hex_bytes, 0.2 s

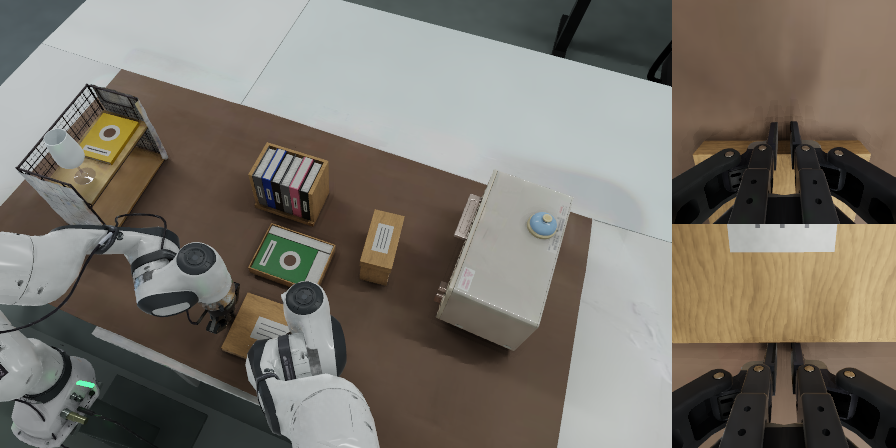R -54 1169 331, 0 100 1, 34 -1 94, 13. L -267 1168 408, 0 100 2, 33 -1 94, 14. Camera 1189, 0 87 50, 100 0 0

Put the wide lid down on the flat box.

8088017FB800800800D877F78017FE800800800D65
